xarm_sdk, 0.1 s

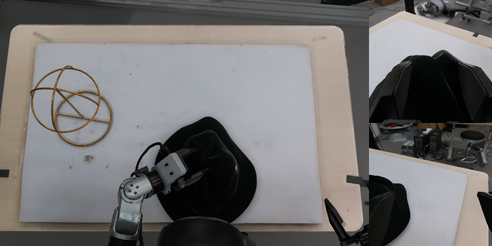R 180 -277 304, 88 40 -27, 40 -91 -3, 82. L 253 6 176, 48 -82 -31, -86 -51 2, 46. Camera 105 33 1074, 25 1 -97, 5 -100 0
right.set_servo_cartesian([180.3, -276.7, 303.9, -174.4, -74.5, 18.5])
right.set_gripper_position(850)
left.set_servo_cartesian([253.2, 6.4, 176.3, 176.0, -72.1, -55.6])
left.set_gripper_position(475)

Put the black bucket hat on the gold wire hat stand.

left.set_servo_cartesian([259.2, -7.2, 169.0, 177.3, -71.6, -57.2])
left.set_gripper_position(7)
